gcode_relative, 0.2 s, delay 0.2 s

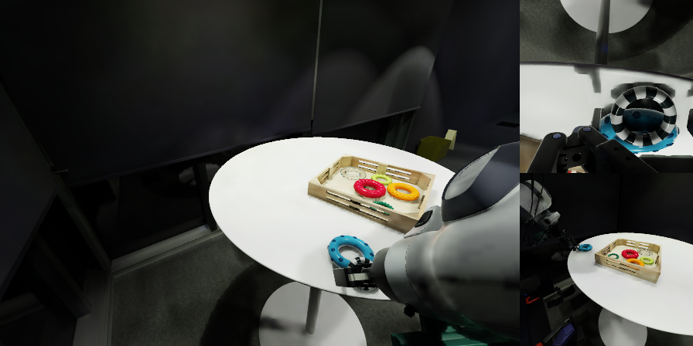R 416 258 23, 51 -28 -82, 46 89 -2, 82. Camera 279 552 403, 77 -42 -48, -49 -87 -4

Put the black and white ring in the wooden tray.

G91 G1 X0.0 Y-0.3 Z-0.1 A0.0 B0.0 C0.0 S82.2
